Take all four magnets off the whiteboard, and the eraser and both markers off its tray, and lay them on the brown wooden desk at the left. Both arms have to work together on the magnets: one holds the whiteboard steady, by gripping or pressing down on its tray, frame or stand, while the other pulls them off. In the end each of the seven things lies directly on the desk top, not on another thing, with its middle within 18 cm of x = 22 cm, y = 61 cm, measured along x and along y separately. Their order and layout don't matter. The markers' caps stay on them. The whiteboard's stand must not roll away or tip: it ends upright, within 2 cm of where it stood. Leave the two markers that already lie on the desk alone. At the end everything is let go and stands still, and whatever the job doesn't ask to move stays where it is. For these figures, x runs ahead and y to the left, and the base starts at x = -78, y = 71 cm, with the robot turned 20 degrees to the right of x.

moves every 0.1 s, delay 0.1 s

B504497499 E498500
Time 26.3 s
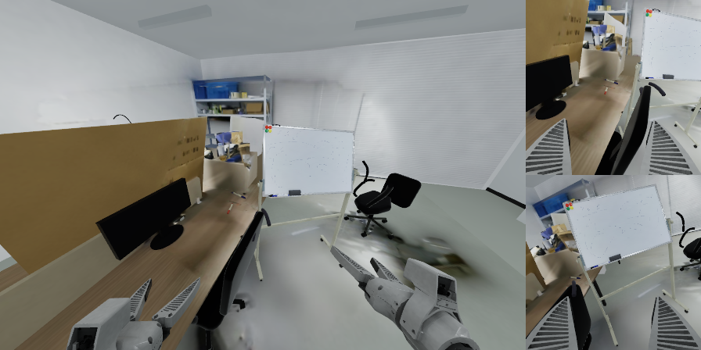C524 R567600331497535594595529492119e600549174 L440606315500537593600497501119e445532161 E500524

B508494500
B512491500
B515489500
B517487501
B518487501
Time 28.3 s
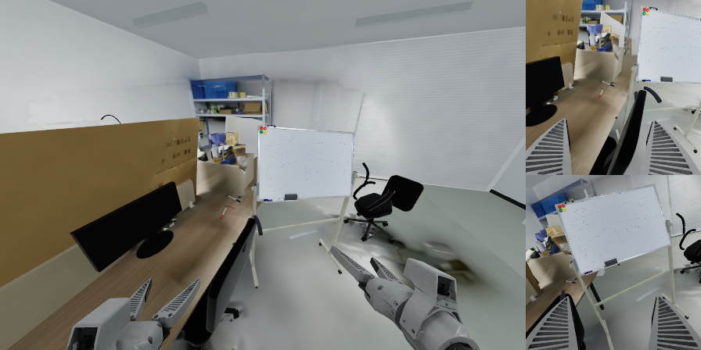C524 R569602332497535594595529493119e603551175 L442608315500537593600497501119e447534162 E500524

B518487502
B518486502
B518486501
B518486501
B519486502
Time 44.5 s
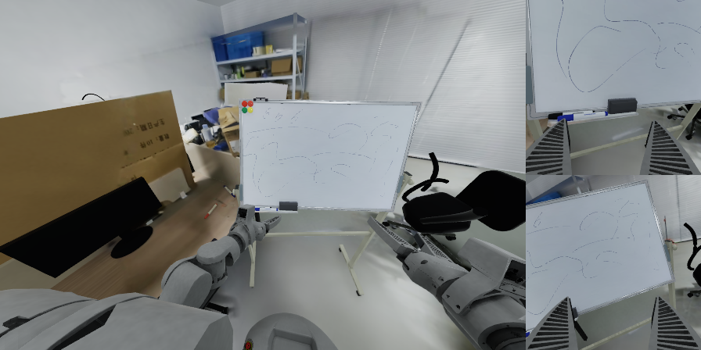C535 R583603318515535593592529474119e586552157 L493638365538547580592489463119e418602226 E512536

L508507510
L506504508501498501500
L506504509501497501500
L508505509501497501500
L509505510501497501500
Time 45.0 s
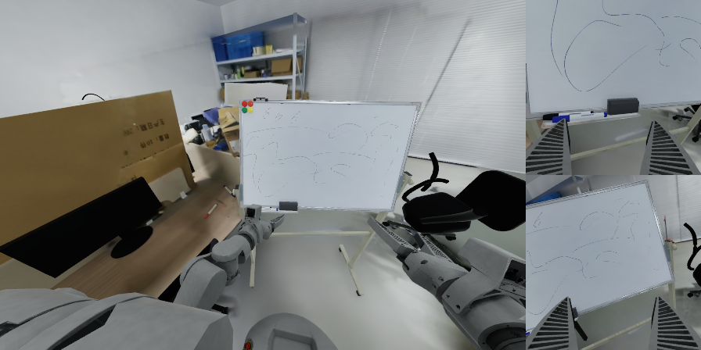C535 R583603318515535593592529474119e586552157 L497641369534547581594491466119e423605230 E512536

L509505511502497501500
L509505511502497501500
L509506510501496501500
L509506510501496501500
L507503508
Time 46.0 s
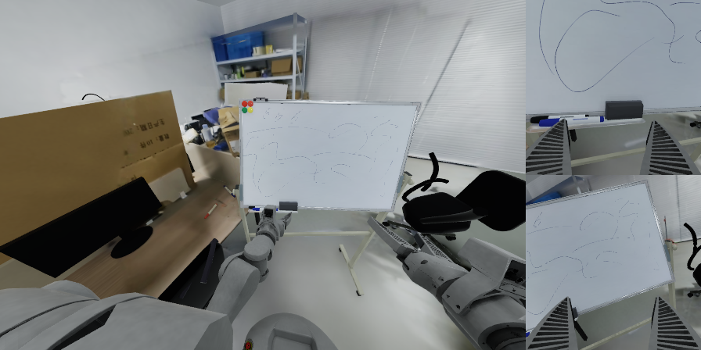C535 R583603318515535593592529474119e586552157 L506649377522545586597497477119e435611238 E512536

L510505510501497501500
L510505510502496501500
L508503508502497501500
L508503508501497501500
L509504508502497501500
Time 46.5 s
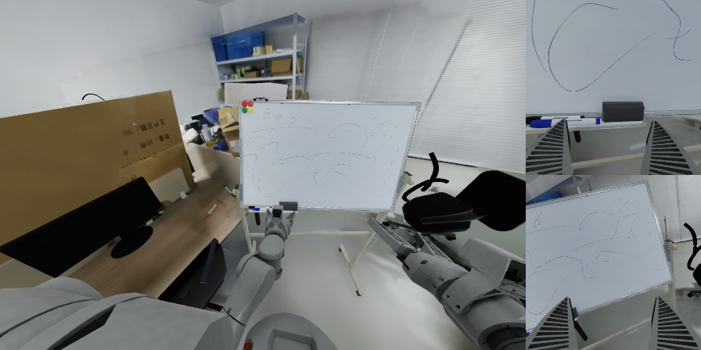C535 R583603318515535593592529474119e586552157 L510652381517545588598500481119e441613242 E512536

L511505509502497501500
L510506509501497502500
L510505509502497501500
L510504509502497501500
L509504508501497501500
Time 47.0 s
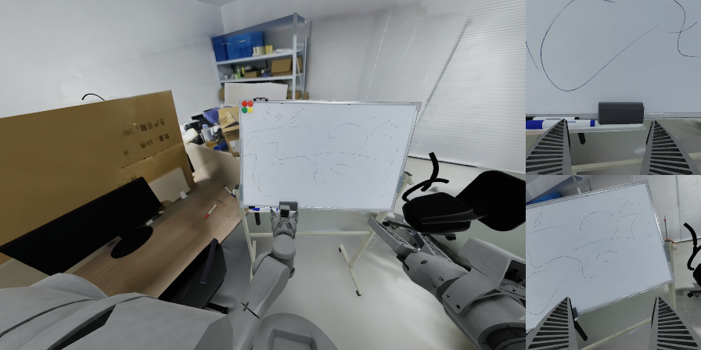C535 R583603318515535593592529474119e586552157 L514656384511543590599503487119e448614246 E512536

L507500505
L506500504501498500500
L506501505
L507502505501498501500
L506501505
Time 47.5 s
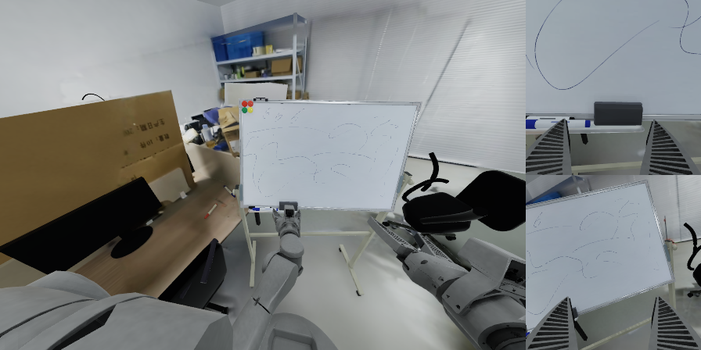C535 R583603318515535593592529474119e586552157 L517658387507543590599504490119e452614250 E512536

L507501505502499500500
L505500505502499500500
L505501503501499501500
L505500503e501500511
L505500504501499500500e500500512
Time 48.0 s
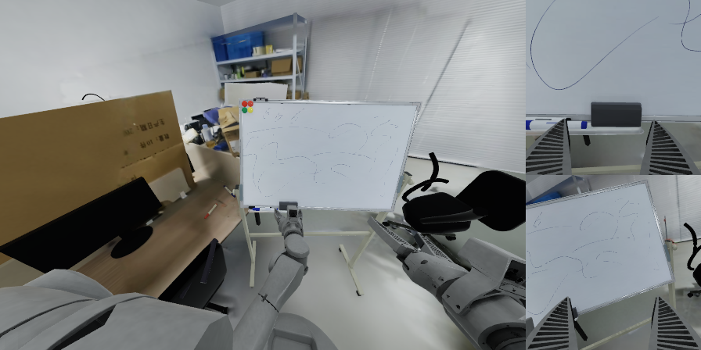C535 R583603318515535593592529474119e586552157 L519660388505542591600506492119e455614252 E512536

L504501504501498500500
L505501503
L506501503
L505501503501499500500
L505501503
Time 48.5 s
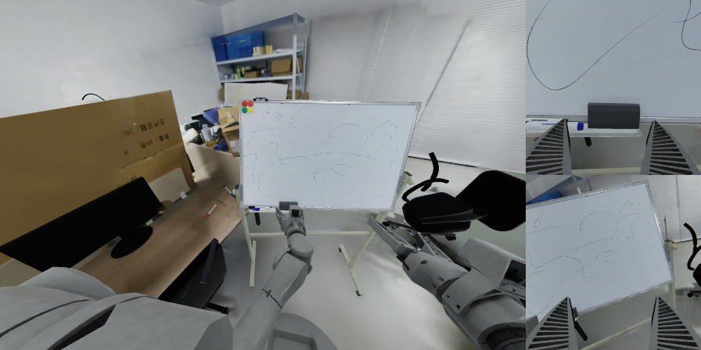C535 R583603318515535593592529474119e586552157 L521661390502541591600506495119e457614256 E512536

L506500503501499500500e503499510
L505500503e503499511
L503501503501499500500
L502500501
L503499500
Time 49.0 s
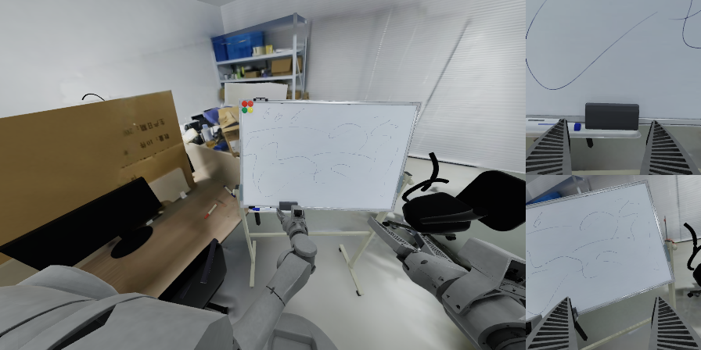C535 R583603318515535593592529474119e586552157 L522662391500540592600507497119e458614259 E512536

L503499500
L502499500
L502498500
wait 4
L500502505
L501505510
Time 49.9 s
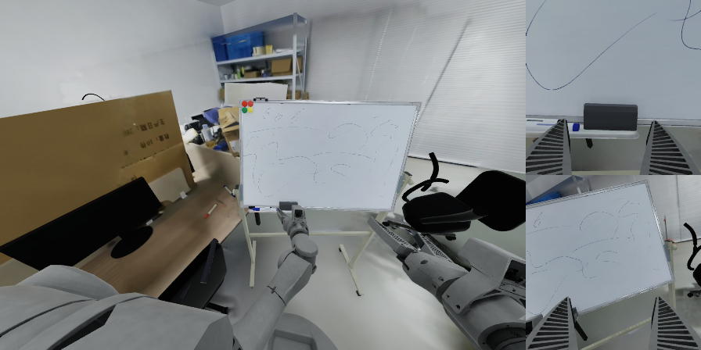C535 R583603318515535593592529474119e586552157 L523661392500540592600507497119e458614260 E512536

L500507514
L499505512
L499505512
L500507513
L500507514
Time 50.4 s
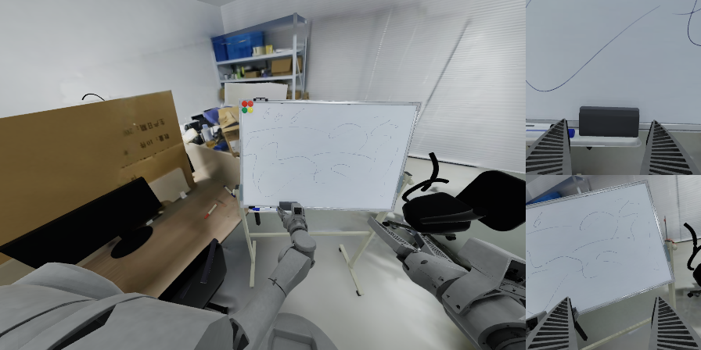C535 R583603318515535593592529474119e586552157 L523664397500540592600507497119e460613265 E512536

L499504509
L499504509e497498513
L499506511e497497516
L497505515
L498505514
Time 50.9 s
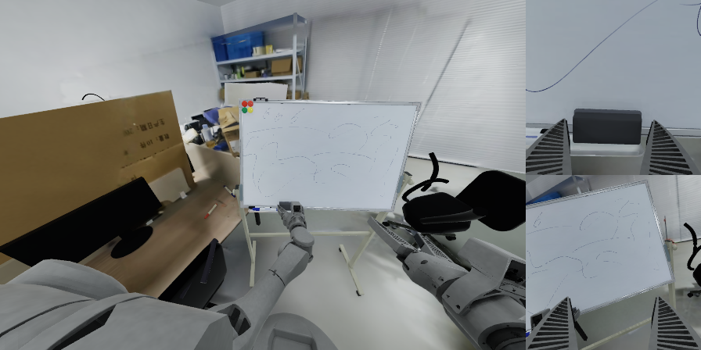C535 R583603318515535593592529474119e586552157 L524667403501540592600507497119e460612271 E512536

L498504509
L499501504
L499501501499500500492
L498502500499500500492
L498502500499500500484
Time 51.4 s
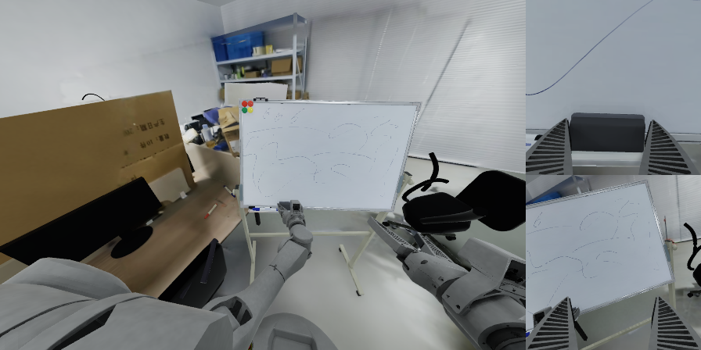C535 R583603318515535593592529474119e586552157 L523667405500540592600507496113e461611274 E512536

L499502500499500500484
L499502499500500500484
L499502499500500500492
L499502499500500500492
L499498498500500500492
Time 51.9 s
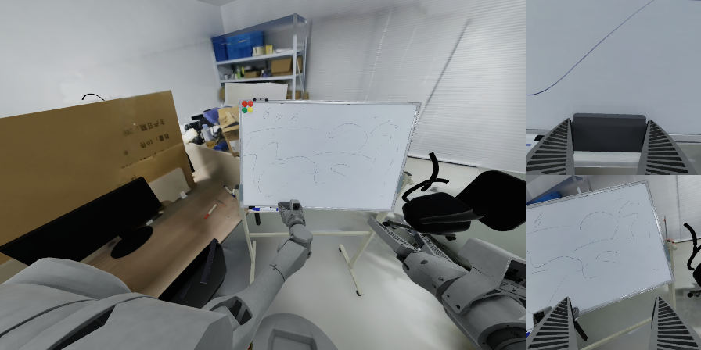C535 R583603318515535593592529474119e586552157 L523667406501540592600507497108e460611274 E512536

L500494496
L500486490
L500481485
L501478481
L500477480
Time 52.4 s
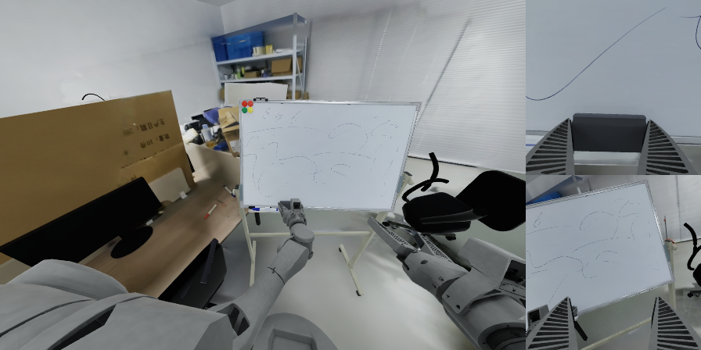C535 R583603318515535593592529474119e586552157 L524661402501540592600506497108e459612270 E512536

L500486487
L499496495
hold
L499498499
L500498499
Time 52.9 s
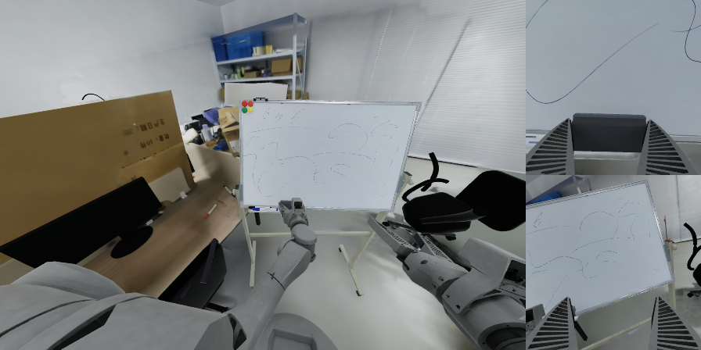C535 R583603318515535593592529474119e586552157 L524657398501540592600506497108e458613266 E512536

hold
hold
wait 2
L494499500
L488497500500501499490
L484497500
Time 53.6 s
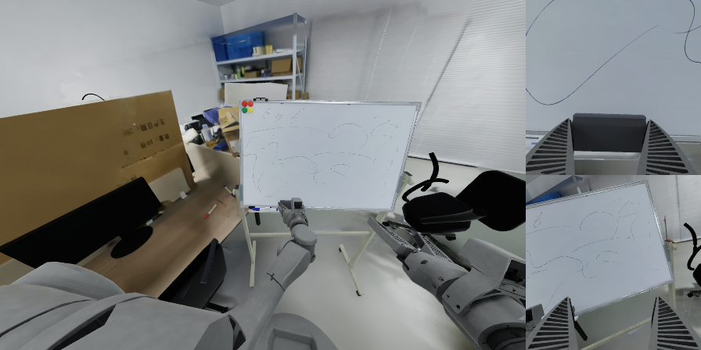C535 R583603318515535593592529474119e586552157 L523656398501540592600507496108e457613265 E512536

L484499499499501498490
L486499499
L485498500500501498490
L485499499
L488500499500501498490
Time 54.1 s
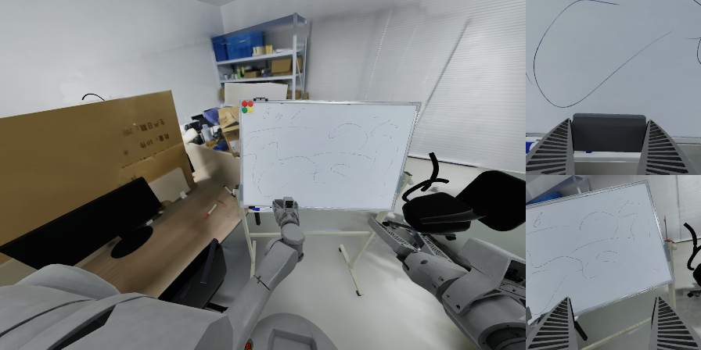C535 R583603318515535593592529474119e586552157 L514654398503539592600504494108e450614262 E512536

L489499499
L487498500500501498490
L485498500
L485499499500502498490
L486498499500502498490
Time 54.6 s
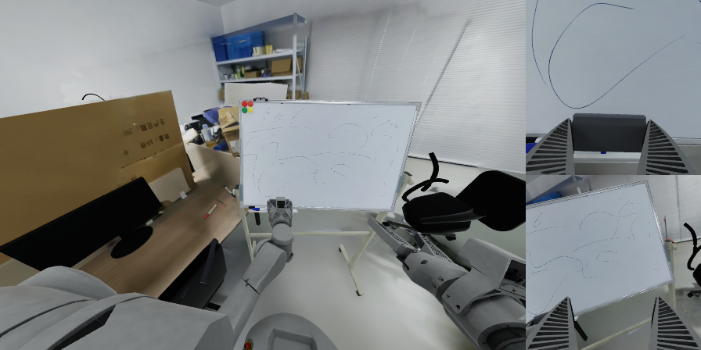C535 R583603318515535593592529474119e586552157 L508653398506539592600502492108e444614259 E512536

L485498499500501498490
L486498499
L489499499500501498490
L489499499
L487497500500501498490e492499491
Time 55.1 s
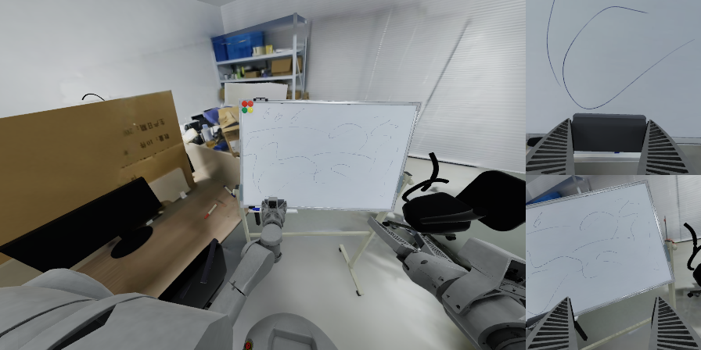C535 R583603318515535593592529474119e586552157 L501652397509538592600500491108e438613255 E512536

L486496500
L486497499500501498490
L486497499500501498490
L486497499500501498490
L486497499500502497490
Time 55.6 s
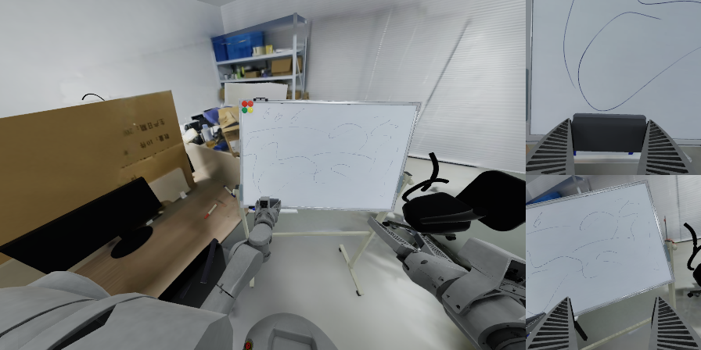C535 R583603318515535593592529474119e586552157 L495650397511538592599498489108e433612252 E512536

L489498500
L489497500
L488496500501501498490
L486496500
L486495500500501498490
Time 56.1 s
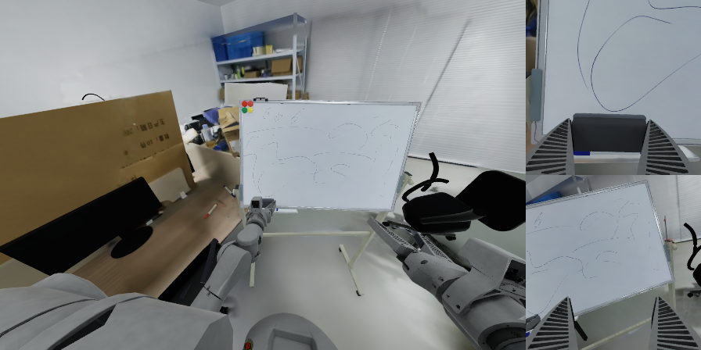C535 R583603318515535593592529474119e586552157 L488650397514537592599496487108e428611249 E512536

L486494500500501497490
L486496499
L487497499501501498490
L490497499
L489497500500501498490
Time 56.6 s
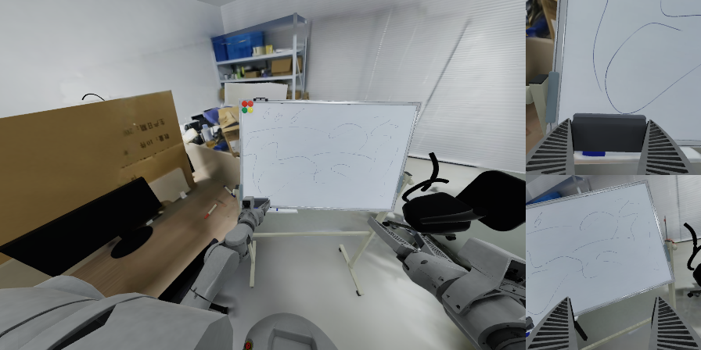C535 R583603318515535593592529474119e586552157 L481648397516537592599493486108e423609247 E512536

L488496500500501497490
L486496499
L486496499500501498490
L486495500
L487496499500501498490
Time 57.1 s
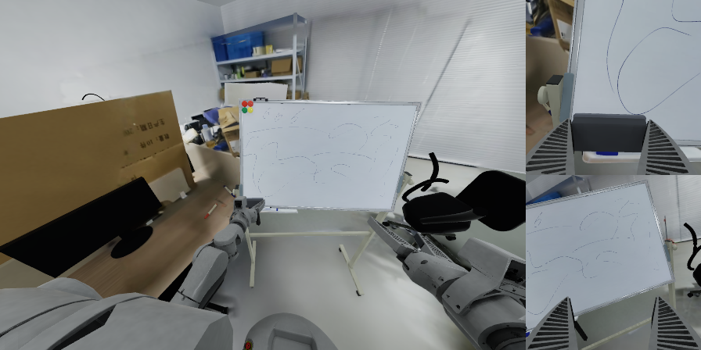C535 R583603318515535593592529474119e586552157 L474647397518537591598491485108e419607244 E512536

L487496499500501497490
L490497500
L490497500
L487496500500501498490
L485496499
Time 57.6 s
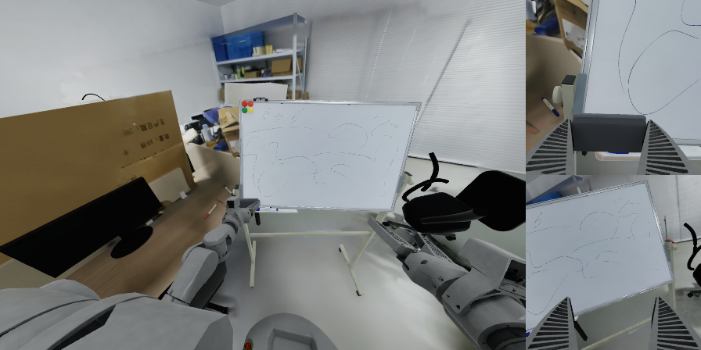C535 R583603318515535593592529474119e586552157 L467647396520537591598488483108e415605242 E512536

L486497498499501498490
L487498498
L487499499499500498490e497497494
L487499498e498498494
L490499498
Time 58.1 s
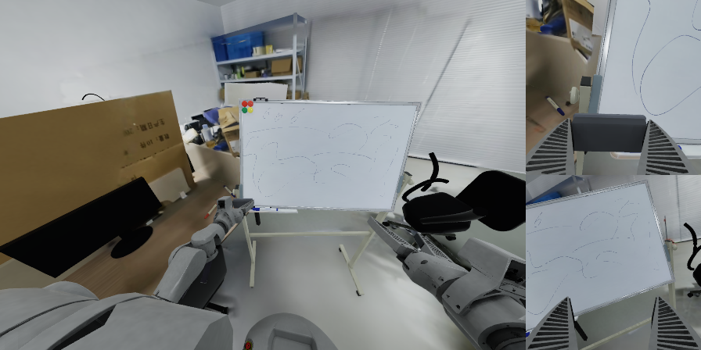C535 R583603318515535593592529474119e586552157 L460646396521537590598487483108e412602240 E512536

L490500498499501498490
L488500498498501498490
L486502498498500498490
L487502497498500498490
L486503497
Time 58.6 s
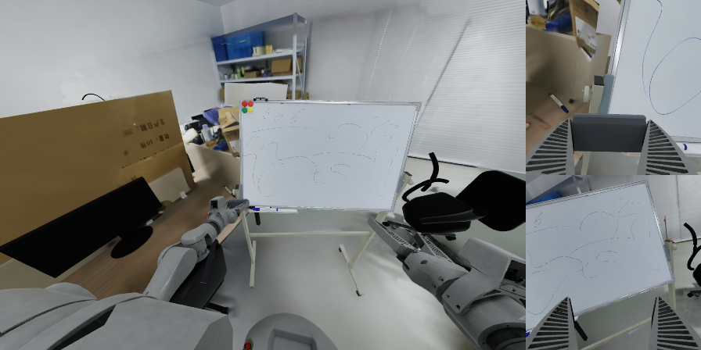C535 R583603318515535593592529474119e586552157 L454646395522539589597484483108e410601238 E512536

L485503497498500499490
L485502497497499498490
L489502498
L491501498498500499490
L488502498
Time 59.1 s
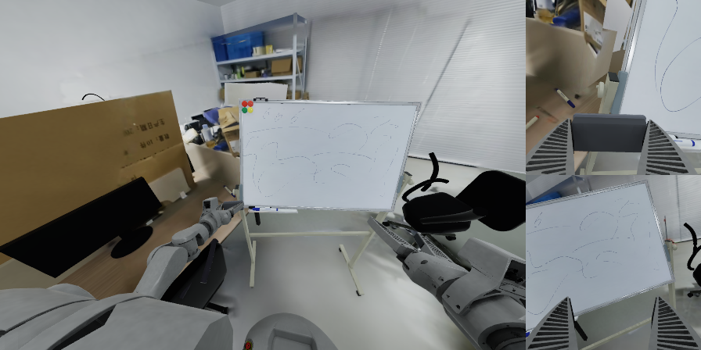C535 R583603318515535593592529474119e586552157 L447648394522542588597482484108e408599237 E512536

L487503497498500499490
L486504497497499498490
L486504497497499499490
L487504497497499499490
L487504496497499498490
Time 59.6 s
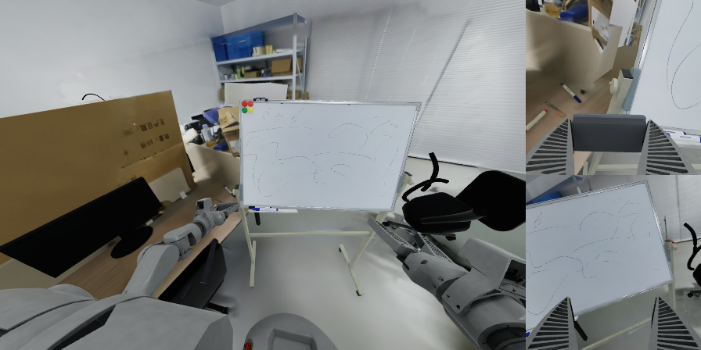C535 R583603318515535593592529474119e586552157 L441649392521545587597481486108e406597236 E512536

L490503497
L490505497497500499490
L488506497496499499490
L487505497497499499490
L487503498497499499490
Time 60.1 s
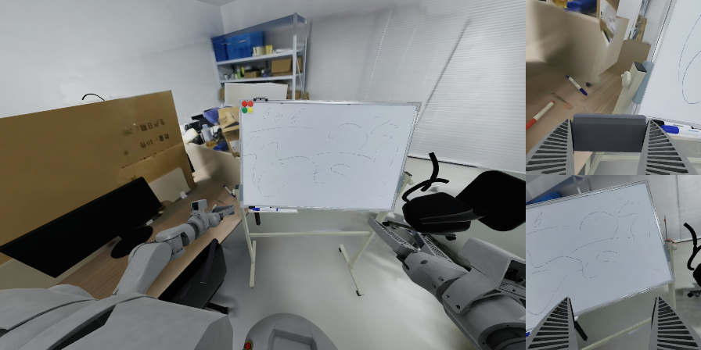C535 R583603318515535593592529474119e586552157 L435652390521550584597479489107e404596236 E512536

L487504497497499499490
L487505497497499499490
L487505498497499499490
L491503499497499499490
L492502499497499499490
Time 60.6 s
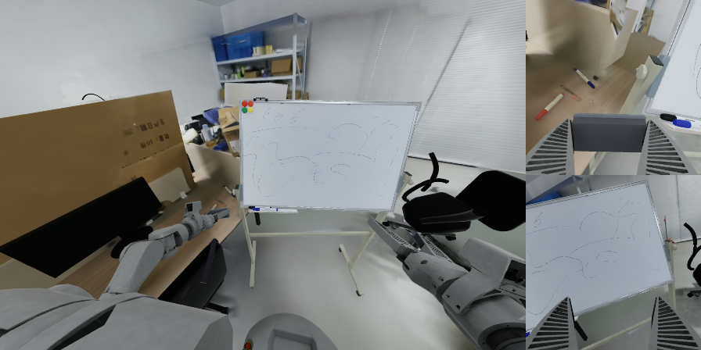C535 R583603318515535593592529474119e586552157 L428656388519555581597478492107e402595236 E512536

L489504498497498499490
L487505497496498500490
L488505497496498500490
L488504498497498499490
L488505498497498499490
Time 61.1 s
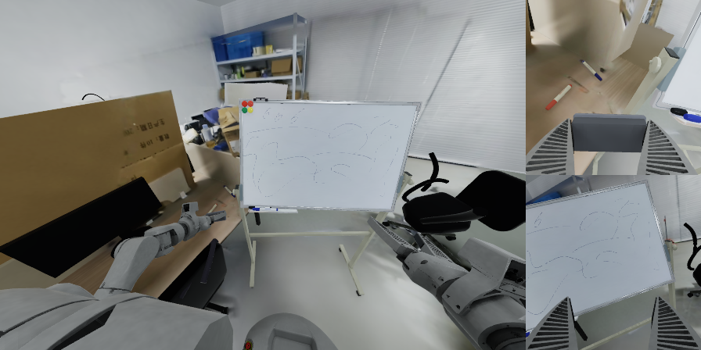C535 R583603318515535593592529474119e586552157 L423659386517560578598478496107e401594238 E512536

L488506498496498499490
L491503499497499499490
L491503499497498500490
L490505498496498500490
L489506498496498499490
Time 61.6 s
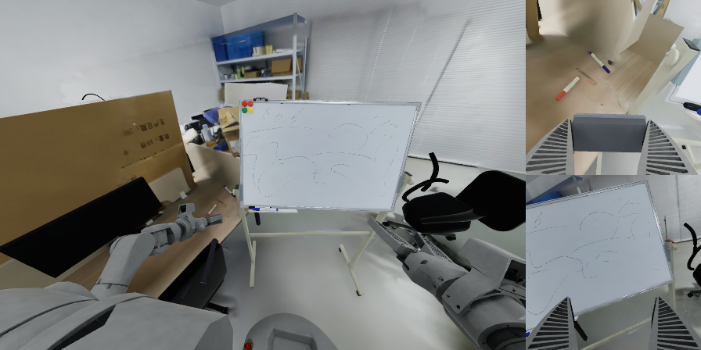C535 R583603318515535593592529474119e586552157 L417663384514566574598478500107e400594240 E512536

L489506498496498499490
L489506498496498500490
L489506498496498500490
L490506498496498499490
L492503499497498499490
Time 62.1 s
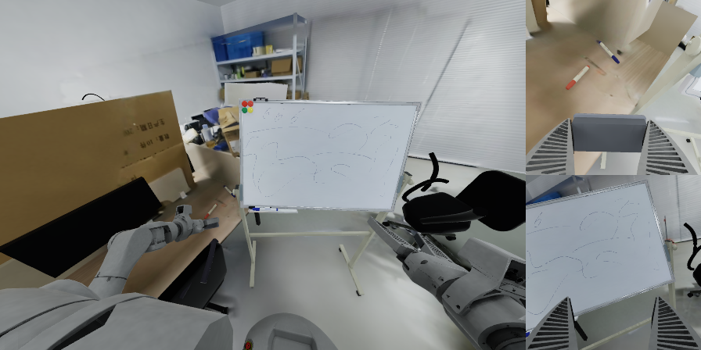C535 R583603318515535593592529474119e586552157 L412668382512572569598479505107e400593243 E512536

L492503499497498500490
L491505498496498500490
L490506498496498499490
L490506499496497499490
L490507498496497500490
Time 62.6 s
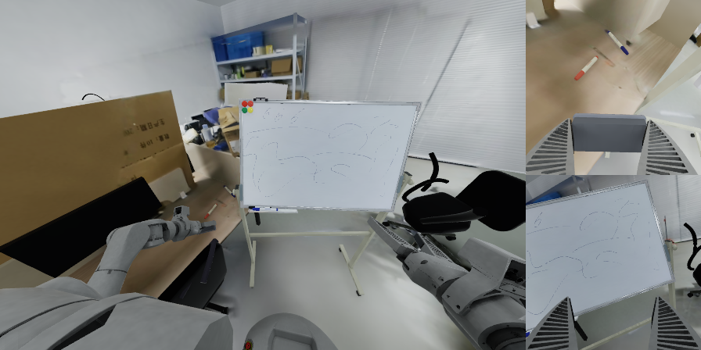C535 R583603318515535593592529474119e586552157 L407672379509577563598480510107e399593246 E512536

L491506498496498500490e490490509
L491506498496498499490e488488509
L489504499497498500490
L492505499497498500490
L493507498496498500490
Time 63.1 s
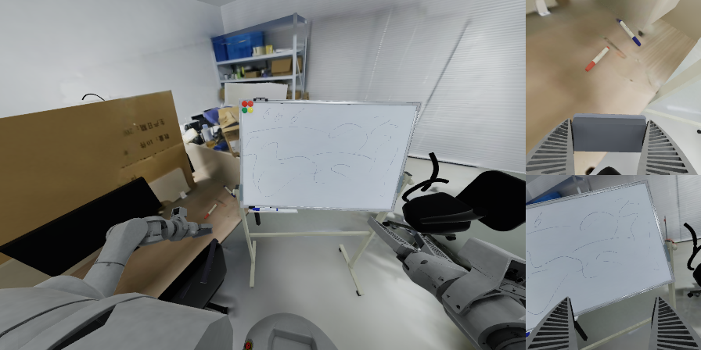C535 R583603318515535593592529474119e586552157 L401676377506582557597482516107e396590250 E512536

L493507498496498500490e491490510
L493507498496498499490e489487511
L486506498496498500490
L488507498496498500490
L491507498496498500490
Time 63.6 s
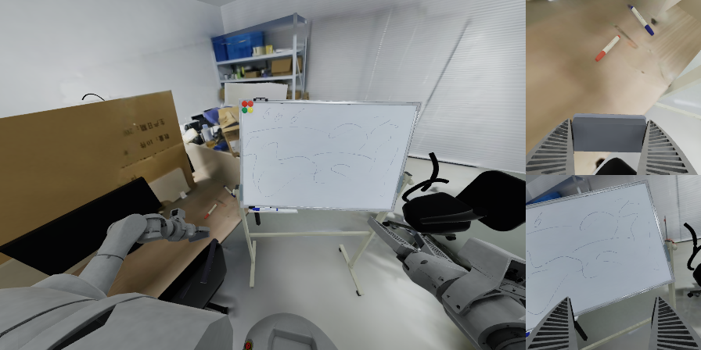C535 R583603318515535593592529474119e586552157 L396681375504586550597484520107e394587254 E512536

L495505499497498500490e493489510
L495504500497498499490e491486511
L487505499496498500490
L488506499496498500490
L491506499496498500490
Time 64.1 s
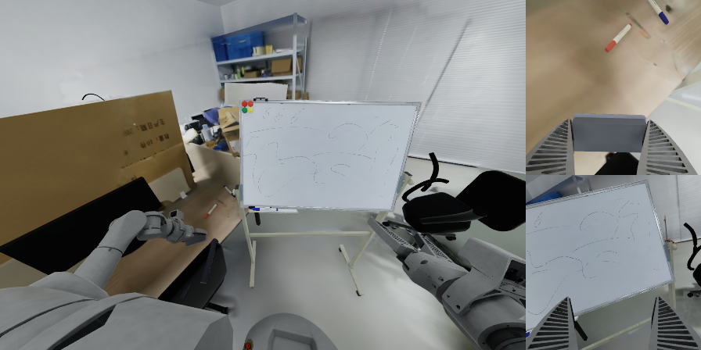C535 R583603318515535593592529474119e586552157 L392685372502590544596487524107e391583260 E512536

L491507498496497500490
L492507499496497500490e494486515
L493507499496498499490e492482517
L485501502498498501490
L490501503498498500490
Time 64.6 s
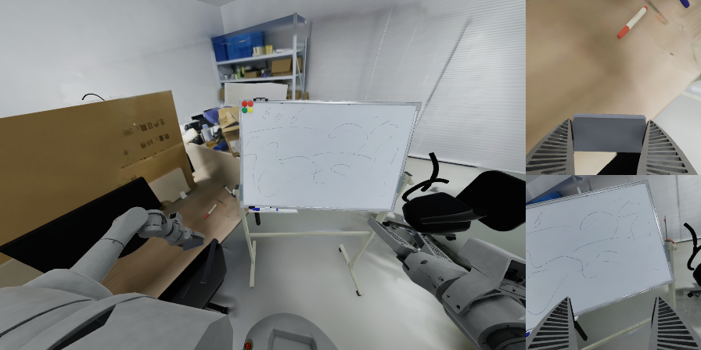C535 R583603318515535593592529474119e586552157 L386691369499594535595491528107e390579267 E512536

L493505501497497499490
L492506500496497499490
L491506499496497500490e498486519
L490505500496498500490e498484520
L483502503497497501490
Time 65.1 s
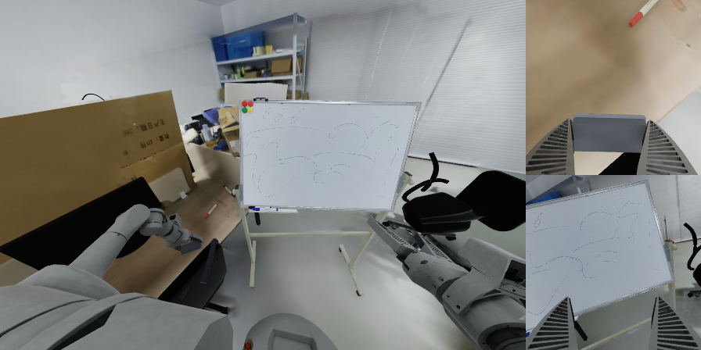C535 R583603318515535593592529474119e586552157 L384696366498596527595493532107e390576273 E512536

L487503504497497500490
L492503502497498500490
L493503503498498500490
L493507501498498500490
L492508500497498500490e504490519
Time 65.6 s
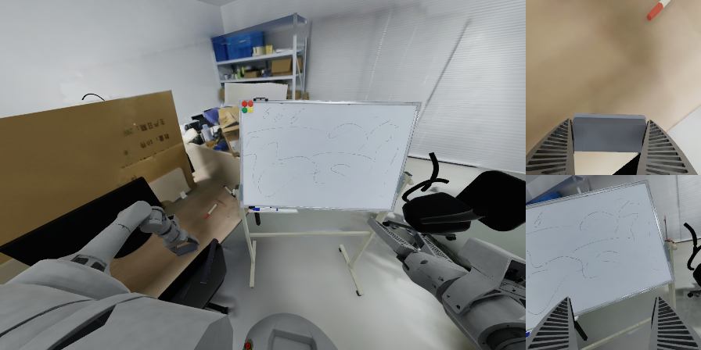C535 R583603318515535593592529474119e586552157 L378699365496598521593496535107e391574281 E512536

L493507502497498500490e504490521
L490500509500497500490
L493501508500498500490
L494504505499498500490
L497503505
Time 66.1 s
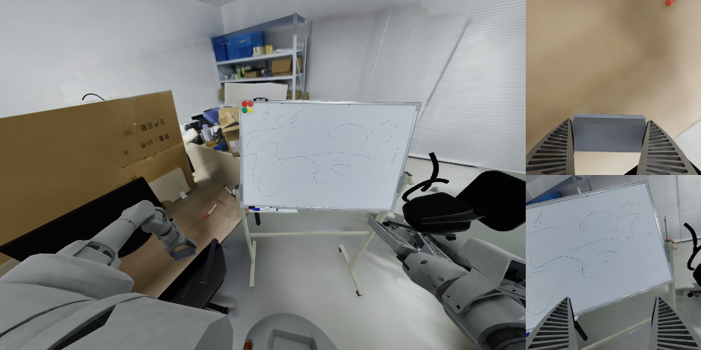C535 R583603318515535593592529474119e586552157 L374704363495599514593499538107e394571288 E512536

L500503506
L500505505e505497510
L501505506e505496511
L498500509
L499501508
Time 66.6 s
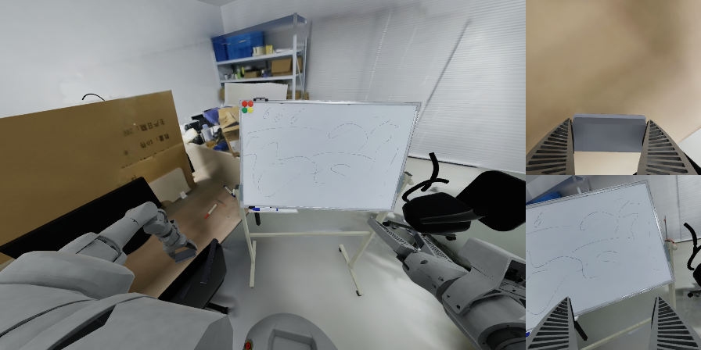C535 R583603318515535593592529474119e586552157 L374707363495599513593500538107e396570293 E512536

L500503506501499499490
L500503506
L502502508
L501503506
L501503505
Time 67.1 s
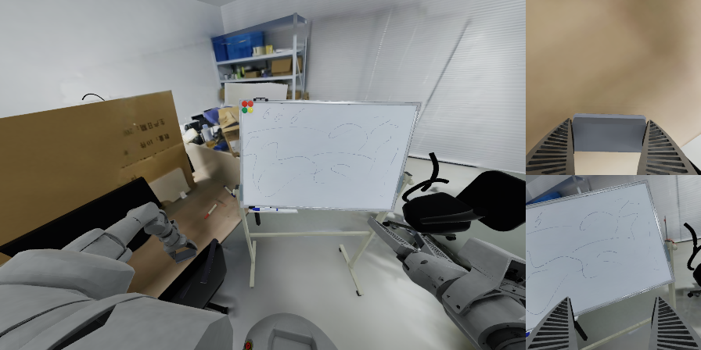C535 R583603318515535593592529474119e586552157 L373709363495599513592499538107e397570295 E512536

L501503505
L501504506
L500504506
L501502506
L501500506
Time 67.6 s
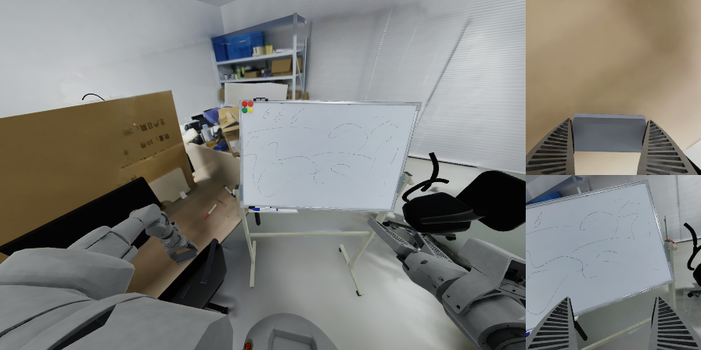C535 R583603318515535593592529474119e586552157 L373712363495599513592499538107e399571297 E512536

L501500505
L501499505
L501499505
L501499505
L500499505
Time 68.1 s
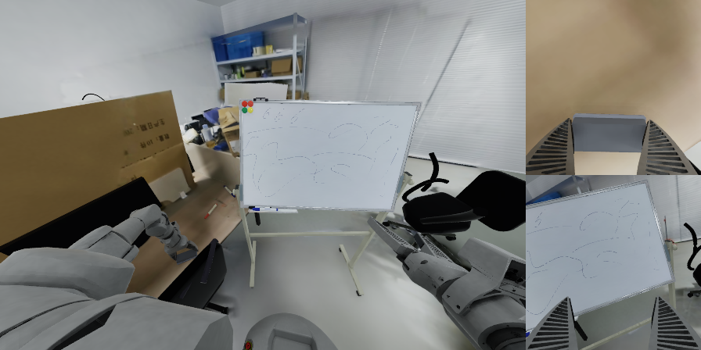C535 R583603318515535593592529474119e586552157 L373712363495599513592499539107e399571297 E512536

L500499503
hold
hold
hold
L501499501500500500514
L501499501500500500514
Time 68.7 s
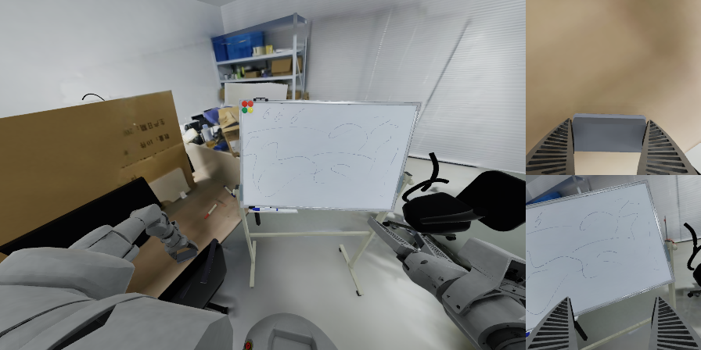C535 R583603318515535593592529474119e586552157 L373712364495599514592499539108e399571298 E512536

L501500501500500500511
hold
hold
hold
hold
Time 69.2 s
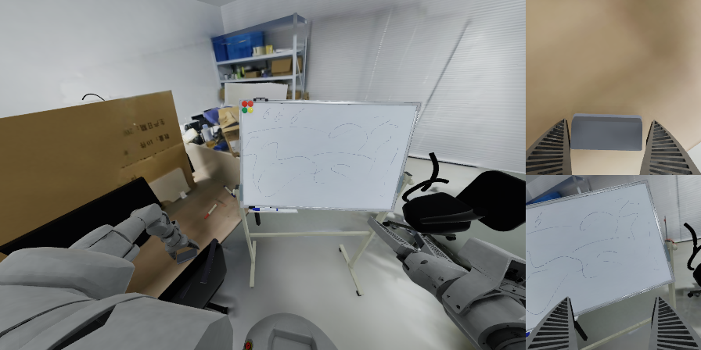C535 R583603318515535593592529474119e586552157 L373712365495599514592499539118e399571297 E512536

L500487498
L500474497
L504469494499503500492
L508470493498505500492
L522471499499512498484
L534472504500518497484
